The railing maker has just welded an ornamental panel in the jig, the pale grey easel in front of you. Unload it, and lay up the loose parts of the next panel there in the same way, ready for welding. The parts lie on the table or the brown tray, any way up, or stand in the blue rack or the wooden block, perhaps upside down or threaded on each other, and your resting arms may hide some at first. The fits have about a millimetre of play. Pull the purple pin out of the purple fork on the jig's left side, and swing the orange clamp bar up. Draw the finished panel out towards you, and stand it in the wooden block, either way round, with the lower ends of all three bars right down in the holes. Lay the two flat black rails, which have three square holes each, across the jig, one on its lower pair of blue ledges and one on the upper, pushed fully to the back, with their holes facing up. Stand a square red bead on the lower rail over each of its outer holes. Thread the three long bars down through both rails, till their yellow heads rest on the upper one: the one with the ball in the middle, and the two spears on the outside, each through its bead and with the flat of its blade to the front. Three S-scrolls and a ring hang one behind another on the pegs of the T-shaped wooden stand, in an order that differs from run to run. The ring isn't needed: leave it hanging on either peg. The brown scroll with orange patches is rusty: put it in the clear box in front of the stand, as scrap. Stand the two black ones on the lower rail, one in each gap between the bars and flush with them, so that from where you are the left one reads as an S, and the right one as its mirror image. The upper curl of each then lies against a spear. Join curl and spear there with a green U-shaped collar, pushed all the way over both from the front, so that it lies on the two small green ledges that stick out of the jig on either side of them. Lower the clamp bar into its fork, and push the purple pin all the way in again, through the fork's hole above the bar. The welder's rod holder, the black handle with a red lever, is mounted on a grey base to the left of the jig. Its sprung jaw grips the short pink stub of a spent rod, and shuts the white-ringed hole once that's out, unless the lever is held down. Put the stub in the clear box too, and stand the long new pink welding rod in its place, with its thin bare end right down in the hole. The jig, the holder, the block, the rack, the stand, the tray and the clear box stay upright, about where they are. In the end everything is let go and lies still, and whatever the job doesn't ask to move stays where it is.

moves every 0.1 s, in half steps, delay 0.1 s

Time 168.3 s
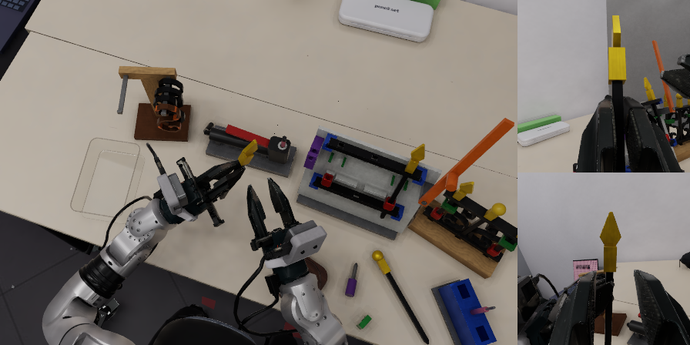C569 R500668310467472590586530541029e531710238 L495673319582456537543504410008e425700267

L504494492
L504496494
L503498497
L503500497
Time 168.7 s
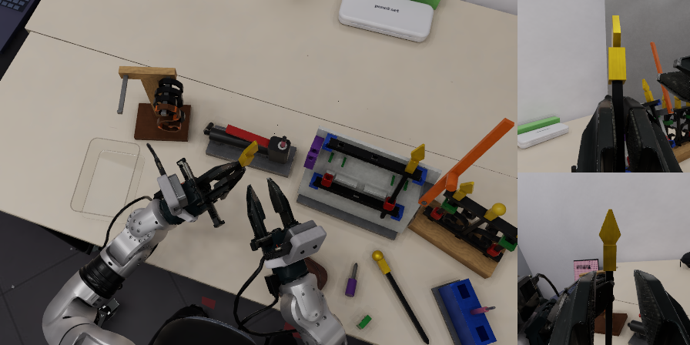C569 R499668310467472590586531541029e531710239 L495673318582456536542504409008e425700267

L503500497
L503500497
L503498497
hold
L503500497
L503500497
L503500497
L503500497
L503498497
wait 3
R496496512
R491492522503500501500
R490494531
R492498531
R495498521500502500500
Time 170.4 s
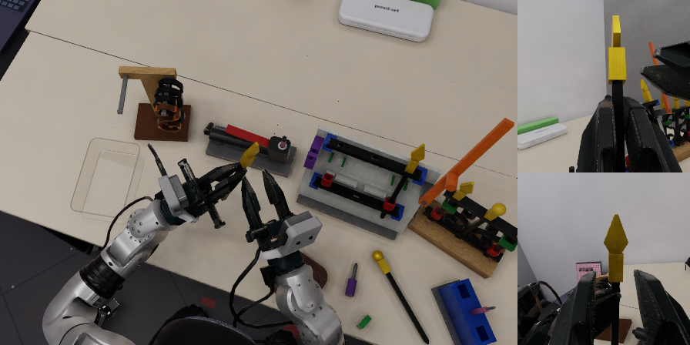C569 R497666313467470590585531542029e530709242 L496673318582456536542504409008e425700267

R496500518
R498498518
R496498518
R499500513
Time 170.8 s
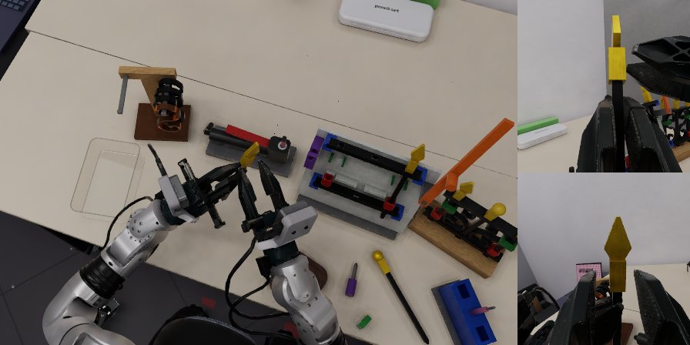C569 R496665316467471590585532542029e528708245 L496673318582456536542504409008e425700267

R499498513
R497496516
R497496514
R501500508
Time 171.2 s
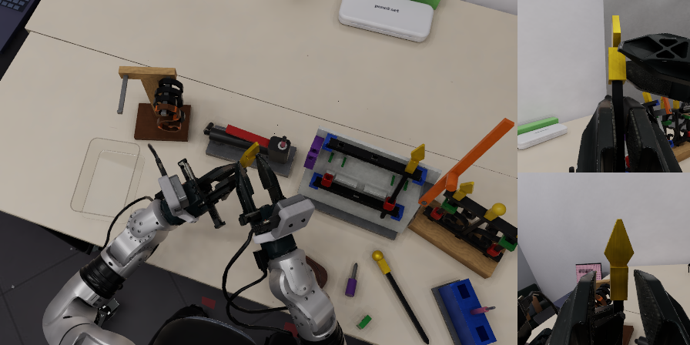C569 R495665318467471590585532542029e528707247 L496673318582456536542504409008e425700267

R504500505
R503500503500502500477
R503502503500502500477
R503500501500502500489
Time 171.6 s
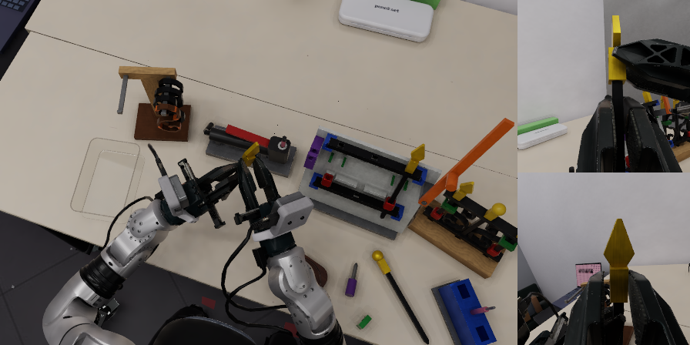C569 R496665319468471590585532541013e527707247 L496672318582456536542504409008e425700267

R500500500500500500494
R500500500500500500494
R500500500500500500494
L500502500500500500514
L500502500500500500513
L500502500500500500509
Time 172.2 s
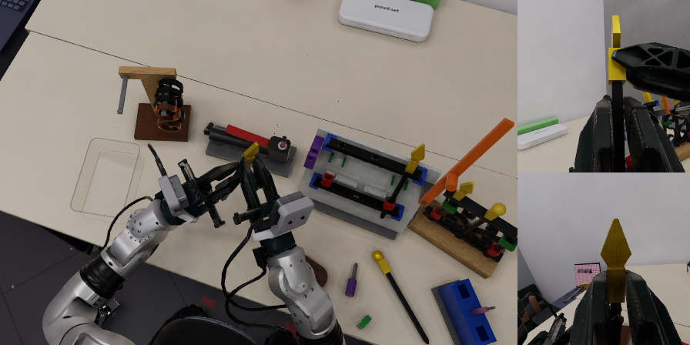C569 R495665319468471590585532541013e527707247 L496672318582456536542504409019e425700267

hold
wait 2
L483510495
L468520488498500501500
L453524494496498501500
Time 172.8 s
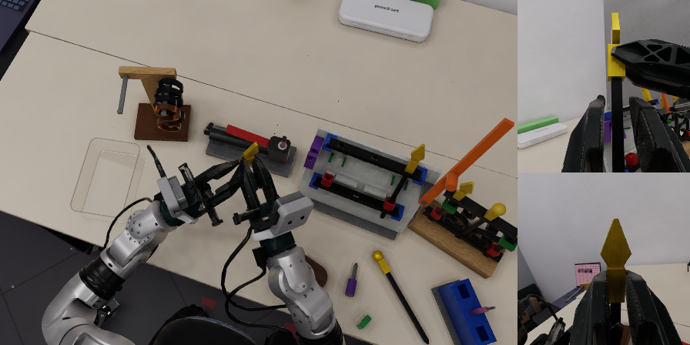C569 R495665319467471590585532541013e527707247 L494675317583457536542504409019e424700265

L448518502
R519496510493500494490 L449508534494500500500
R537492520484500487490 L451502563491500503500
R560486535473504478490 L480508589491504521500
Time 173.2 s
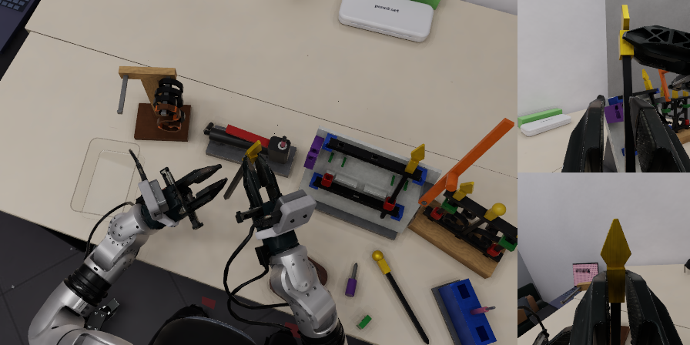C569 R498663320467475591587530540013e530703251 L486677321584459537541503409019e422697265

R575486547464512473490 L506520598490508538500
R584482560455526465490 L542544591484510544500
R592482570447538462490 L561568580475508543500
R598466562449550466490 L573566552483504523500
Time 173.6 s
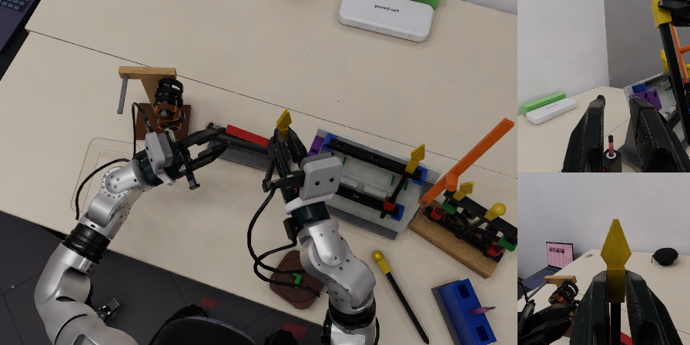C569 R511656330476499597596517523013e535688263 L492681336592480532534506406019e427693277

R606456550455558470490 L574552532492498507500
R611454551474566476490 L546530515
R614456556490568480490 L515506512
R607464558507566485490 L498496507
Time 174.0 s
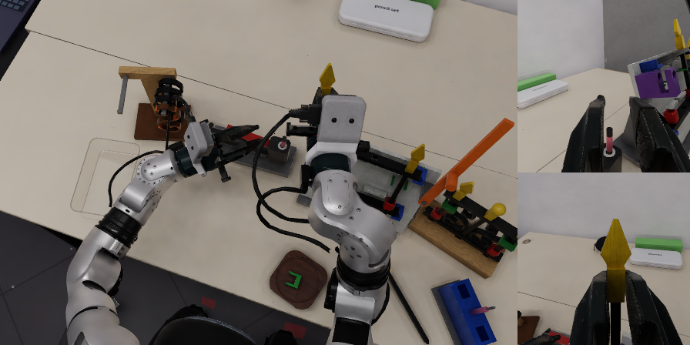C569 R528647339514517598599502486013e533668271 L502688339593485533534503406019e435693282

R588466555515556488490 L499492503
R552488532514536491490 L499492503
R529506510511522494490 L499492503
R512502498507508495490 L499492503
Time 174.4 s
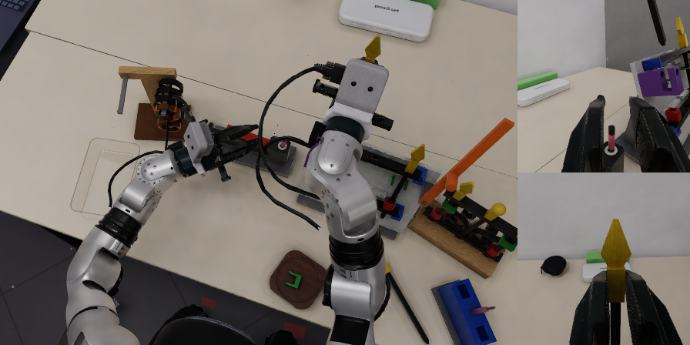C569 R538647347537511592593499463013e532664271 L502688340593485533534503406019e435693283

R509490497505506496490 L499492503
R508484497 L499492503
R509486497 L499492503
R507486495 L501492502
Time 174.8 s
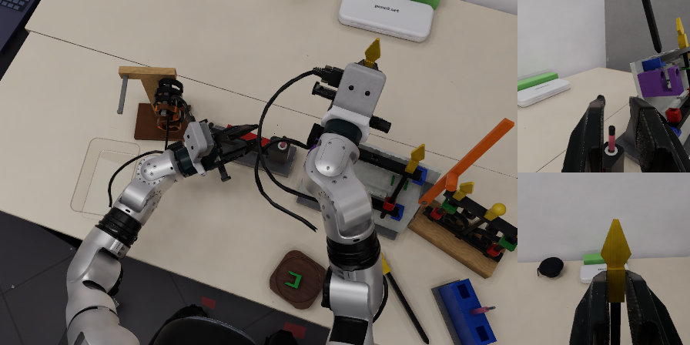C569 R538648347538510592592499462013e532666271 L501688340593485533534503406019e435693283

R507486495 L501492502
R507486495 L499494503
R505486496 L501492502
R505486496 L501492502
R506488498 L501494502
R504488499 L501494502
R503488497 L499494503
R503488497 L501494502
R503488497 L501494502
R504490499 L501494502
R504490499 L500494500
R503488497 L500494500
R503490497 L500494500
R504490499 L500494500
R504488499 L500494500
R504490499 L500496500
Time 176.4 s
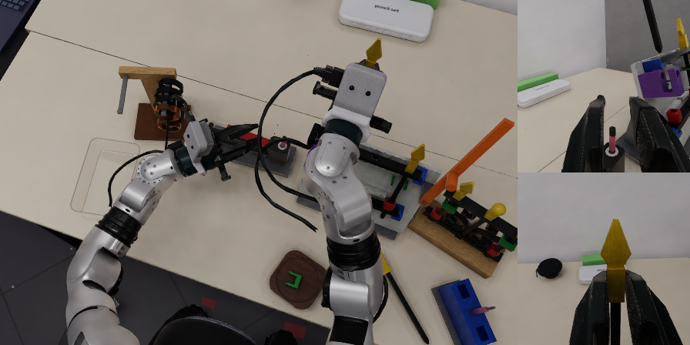C569 R539647346539509592592499461013e532666271 L502688340593485533534504406019e435693283

R504490499
R504490499
R503490497
R503490497
R504492499
R504492499
R506492498
R508494497504500499490
R505500496
R502504495
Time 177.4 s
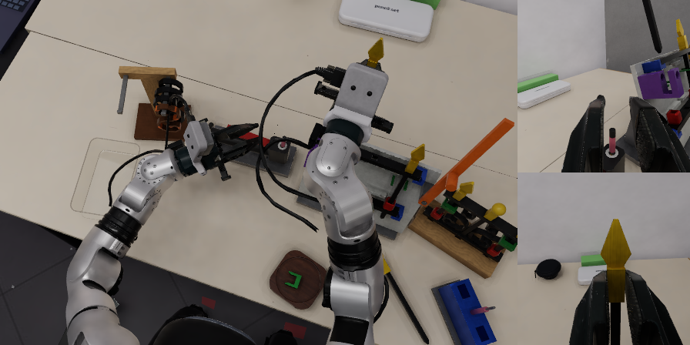C569 R540647346539508592592499461013e533667271 L502688340593484533534504406019e435693283

R499506496
R499510496
R498512494
R499510496
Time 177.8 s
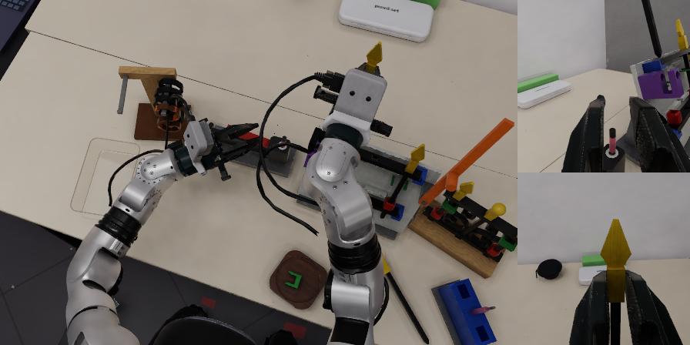C569 R539649346539508592592499461013e533669271 L502688340593484533534504406019e435693283

R498510494
R498514494
R498510494
R499514496
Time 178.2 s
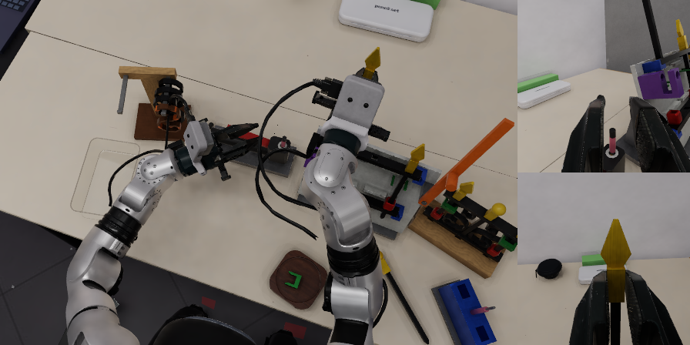C569 R539650345539506592592499461013e533672271 L502688340593484533534504406019e435693283

R499520496
R499520498
R499518496
R500514494
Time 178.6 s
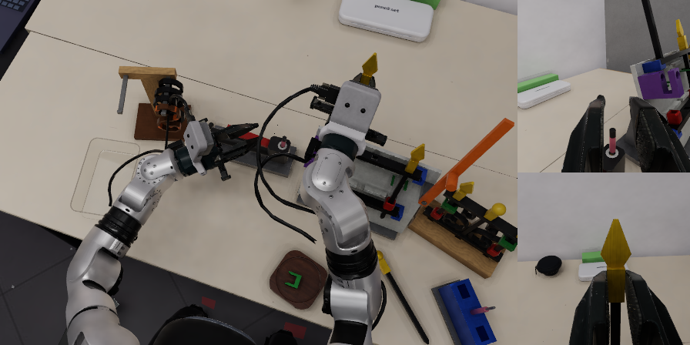C569 R538653344539507592592499461013e533674270 L502688340593484533534504406019e435693283

R500512496498500501490
R499512496
R499514496
R499512496
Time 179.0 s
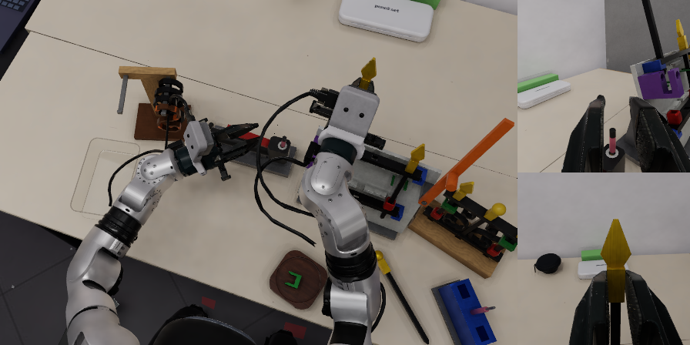C569 R538655343539508592592499461013e534676270 L502688340593484533534504406019e435693283

R498512494
R498514494
R496512495
R497512497
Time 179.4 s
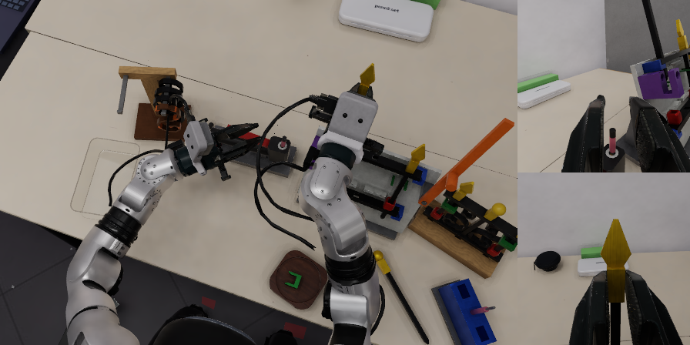C569 R538657343539508592592499461013e534678269 L502688340593484533534504406019e435693283

R496516495
R499514496
R499510496
R499510496
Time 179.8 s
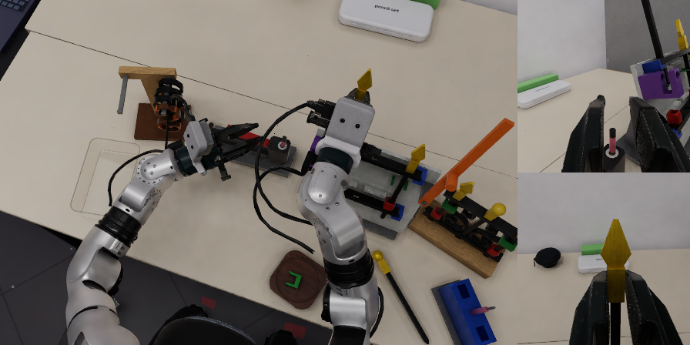C569 R538660342538508592592499462013e534680268 L502688340593484533534504406019e435693283

R500510496
R500510496
R500512494
R500510496
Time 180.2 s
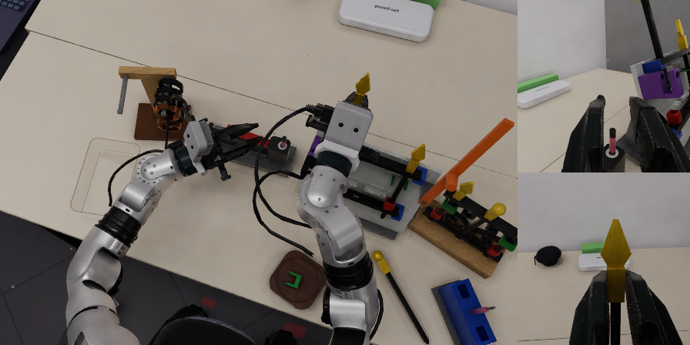C569 R537662341538508592592499462013e534681268 L502688340593484533534504406019e435693283

R500512496
R502512495
R502512495
R502514495
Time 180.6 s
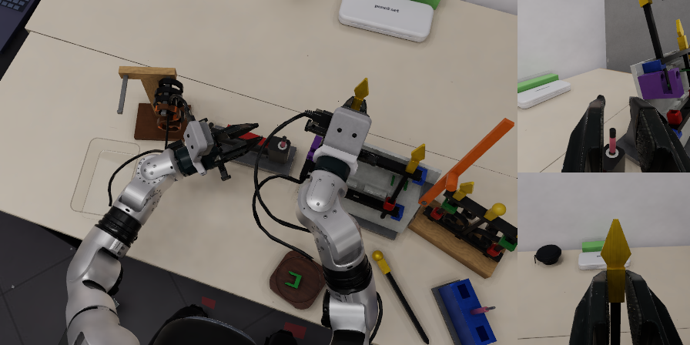C569 R537664341538508592593499462013e534683267 L502688340593484533534504406019e435693283

R502514495
R500512496
R500514496
R502516495
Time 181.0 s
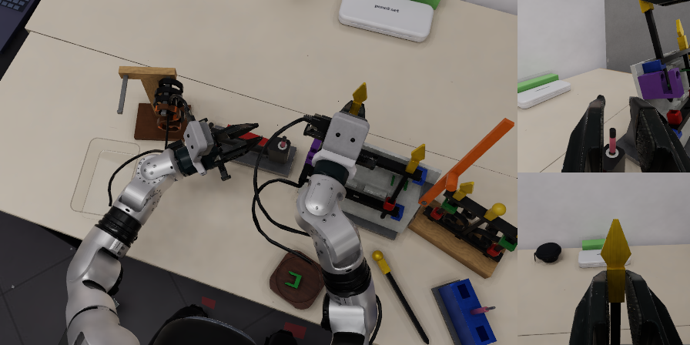C569 R537666340538508592593499462013e534685266 L502688340593484533534504406019e435693283

R502514495499502503490
R502514495
R500516496
R500512496
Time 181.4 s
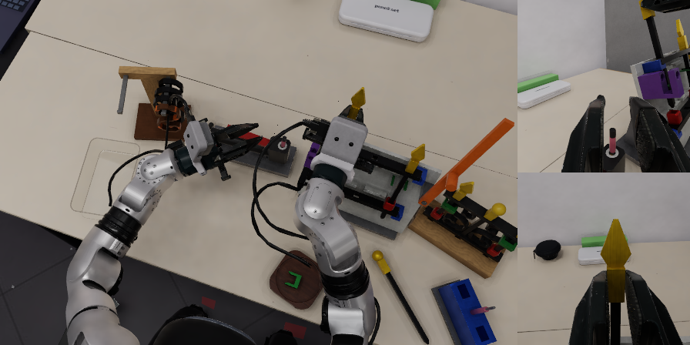C569 R537668339538509592592500462013e534687265 L502688340593484533534504406019e435693283

R500512496
R500514494
R500512496
R500514496501502497490
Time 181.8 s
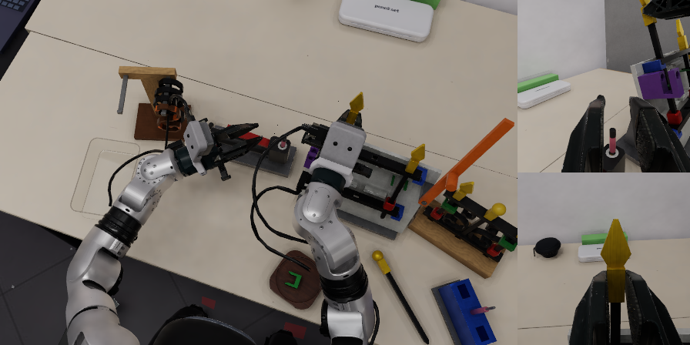C569 R536670339538509592592500462013e534689264 L502688340593484533534504406019e435693283

R500514494
R500516496
R500516496
R500516496
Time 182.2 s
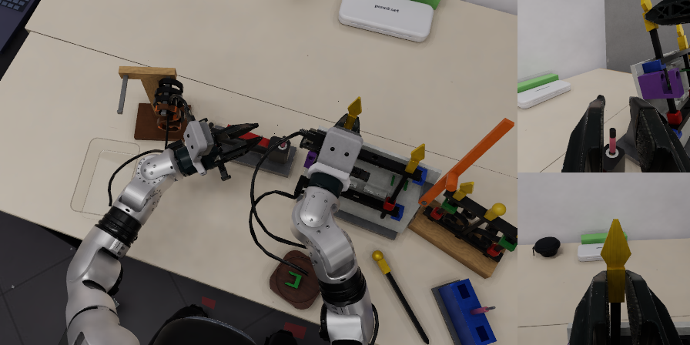C569 R536671338539507592592500461013e534690263 L502688340593484533534504406019e435693283

R500518496
R500518496
R500520496
R500518496
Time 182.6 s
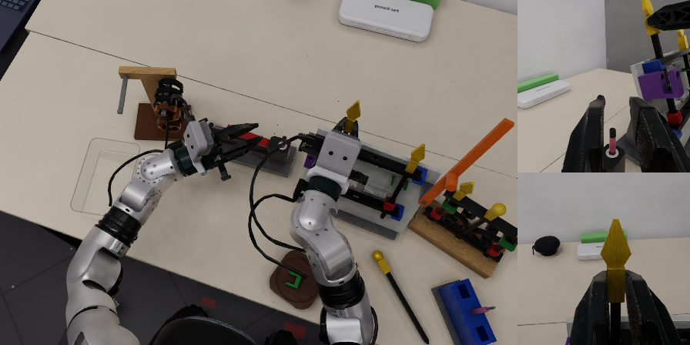C569 R536674337539507592592500461013e534692262 L502688340593484533534504406019e435693283

R500518496
R500520496
R500518496499500498490
R500518496
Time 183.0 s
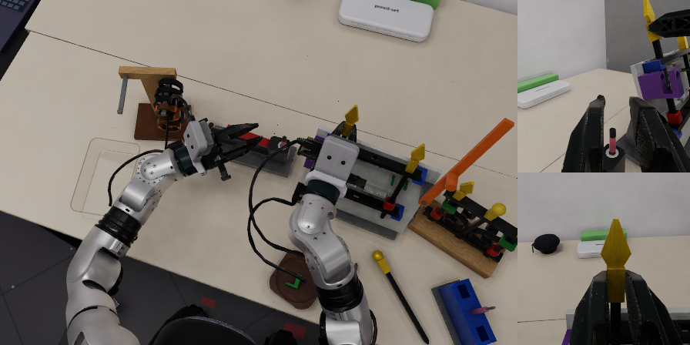C569 R535676336539507592592500461013e534694261 L502688340593484533534504406019e435693283

R500520494
R502516495
R502518495501500497490
R502516495
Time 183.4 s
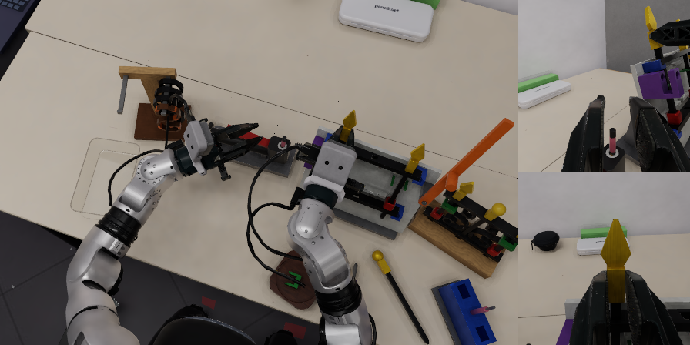C569 R535678336539506592592499461013e534695259 L502688340593484533534504406019e435693283

R502514495
R502516495
R502518495
R502514495
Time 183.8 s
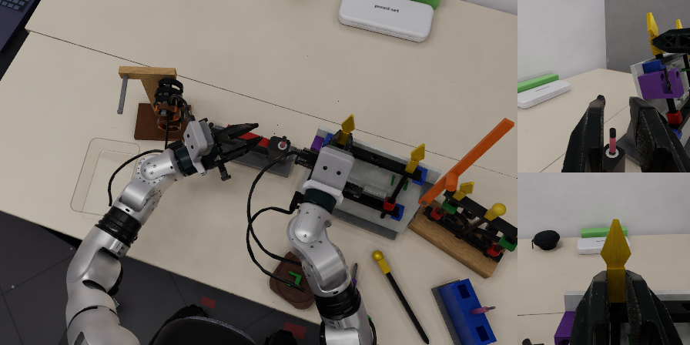C569 R535680335538505592592499462013e534697258 L502688340593484533534504406019e435693283

R503510497
R504506499
R504504499
R504504499
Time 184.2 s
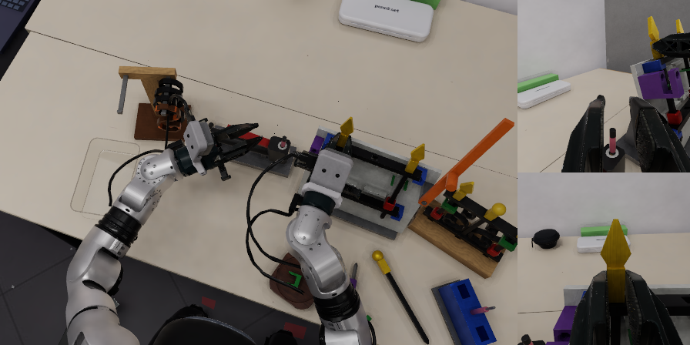C569 R535681334538505592592499462013e534698257 L502688340593484533534504406019e435693283

R504504499
R504504499
R504504499
R504504499
R504504499
R504502499
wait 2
R502502499502502499514
R502502499502502499511
R500500500500500500507
hold
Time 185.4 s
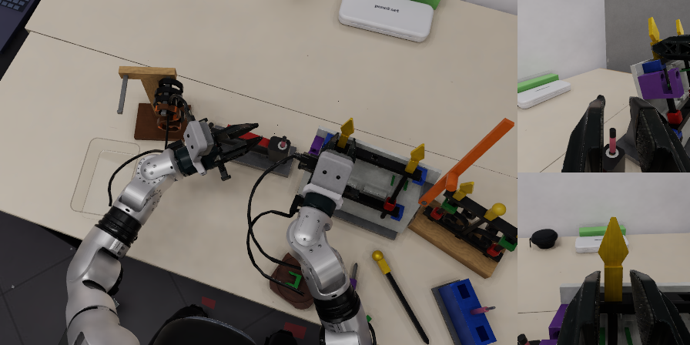C569 R535682334539505592592499461023e534698256 L502688340593484533534504406019e435693283

hold
R497498503
R488498485
R480500469
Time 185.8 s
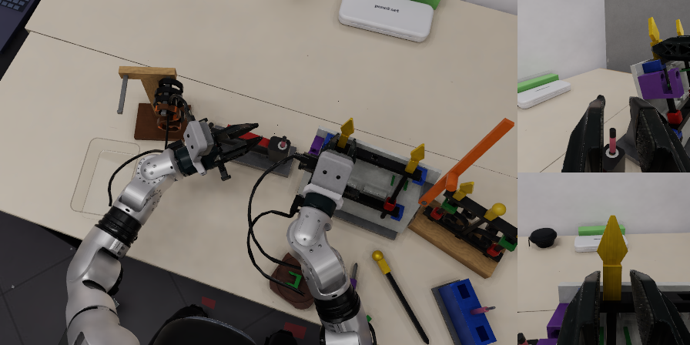C569 R535682334539505592592498461023e534699256 L502688340593484533534504406019e435693283

R480500456499494498500
R481502456496488495500
R492512454491472486500
R504522454485462482500
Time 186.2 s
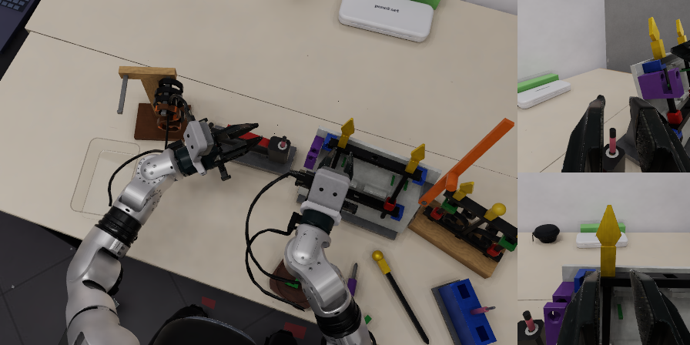C569 R534683326534506594594493466023e539700250 L502688340593484533534504406019e435693283

R508544446472448481500
R499562441462440484500
R506574436448440487507
R513574438442444487507
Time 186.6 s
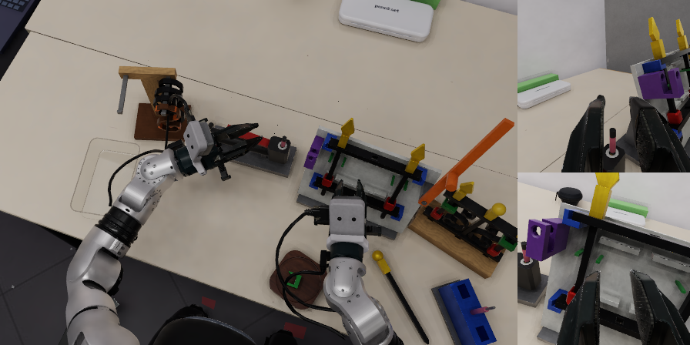C569 R538694315506525597597476500025e552696239 L502688340593484533534504406019e435693283

R528568443434454488507
R544568445427464488500
R555562446423478488500
R561564441419486488500
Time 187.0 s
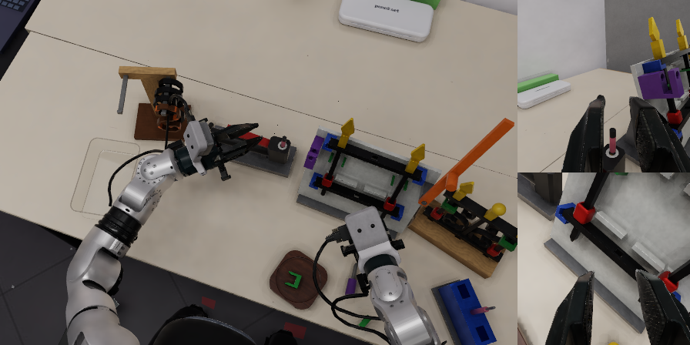C569 R545704306489562577589472535032e563682234 L502688340593484533534504406019e435693283

R566570435417496495500
R572576429420506498500
R563578428432514506500
R555572430441518509500
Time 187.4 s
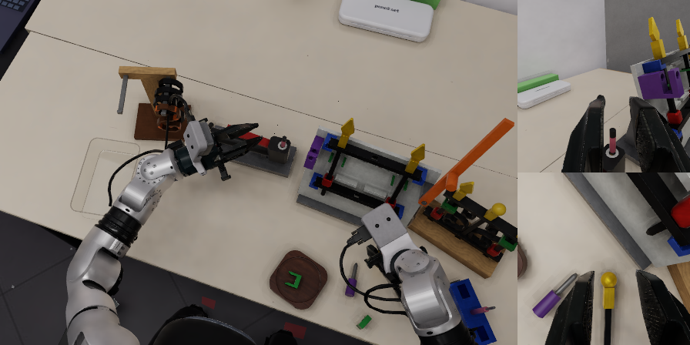C569 R554716294489591540588490547032e565671238 L502688340593484533534504406019e435693283

R536540459467514508500
R522514485488508502500
R508500499
R508494505
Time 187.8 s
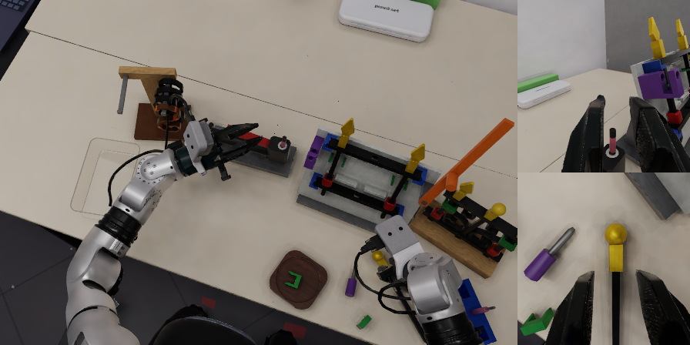C569 R558722288488596526590499544032e565670239 L502688340593484533534504406019e435693283

R508494504
R508494504
R508494505
R506494504
R506494504
R506494504
R506494504
R506494504
R506494504
R506496504
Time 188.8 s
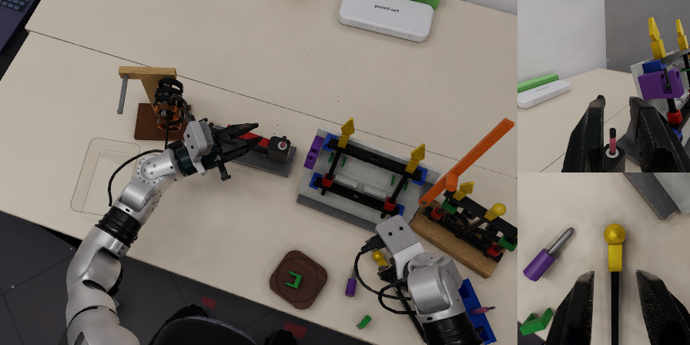C569 R558722288488596526590499544032e565671239 L502688340593484533534504406019e435693283

R506496504
R506496504
R506496504
R506496504
R505496502
R505496502
R505496502
R506496504
R503512508
R498524511
R498524511503500501500
R500520513
R502518512
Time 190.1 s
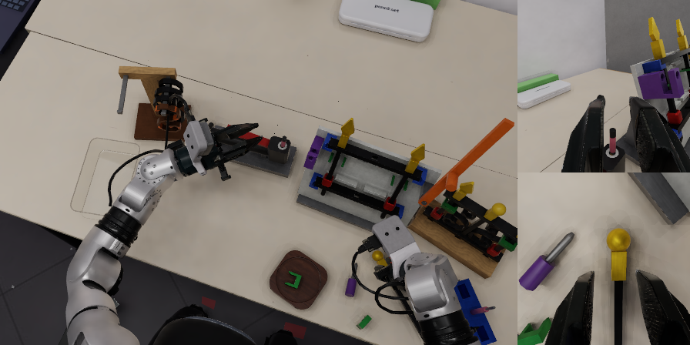C569 R557726289487595527590500544032e564673239 L502688340593484533534504406019e435693283

R502518510
R503516508
R502512506
R502512506
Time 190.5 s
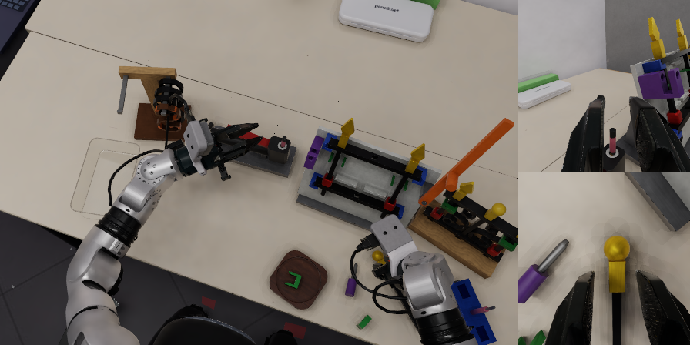C569 R557729290487595527590500544032e564674240 L502688340593484533534504406019e435693283

R502512506
R502512506
R502508506
R503504503
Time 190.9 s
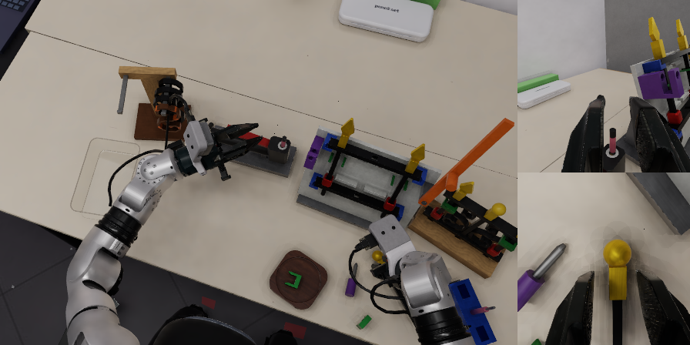C569 R557730291487595527590500544032e564675241 L502688340593484533534504406019e435693283

R503500503502500499473
R503498503502500499473
R503498503502500499486
R503498501500500500494
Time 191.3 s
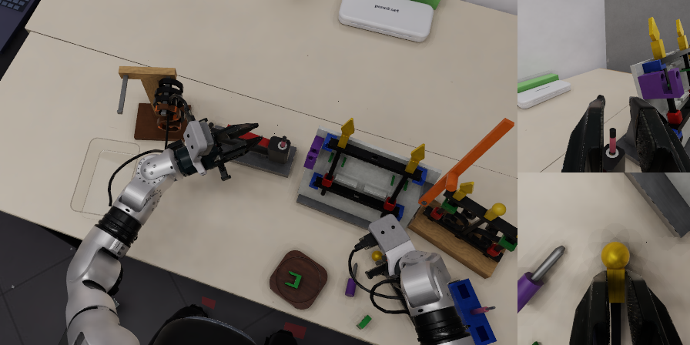C569 R557730291487595527590500544013e563675241 L502688340593484533534504406019e435693283

R504498500499500498494
R505498502501500497494
R505498502
R503498503
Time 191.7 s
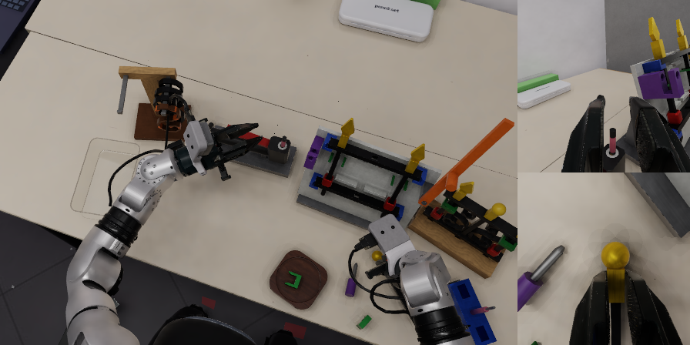C569 R557730291487595527590499545013e564675241 L502688340593484533534504406019e435693283

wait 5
R501478502
R501456502
R494436513511502507490
R484430521518502515490
R475422535531506520490
